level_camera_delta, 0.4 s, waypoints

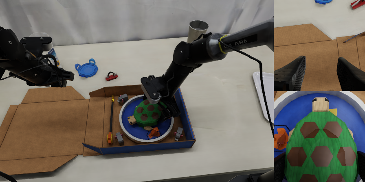R 49 492 318, -37 92 -16, -42 -1 91, 92. L -252 384 345, 3 92 40, 100 1 -8, 44. Camera 548, -1 78 63, 100 2 0

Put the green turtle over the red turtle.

R499513499497500507497 L500500500500500500501
